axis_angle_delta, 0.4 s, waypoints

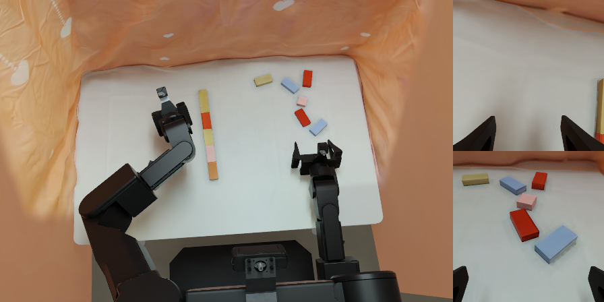R 437 -228 55, 93 0 -37, 0 -100 1, 99. L 560 206 102, 67 23 -71, 31 -95 -1, 54. Camera 79 51 1198, 30 -1 -95, -7 -100 -1

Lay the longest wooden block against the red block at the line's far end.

done
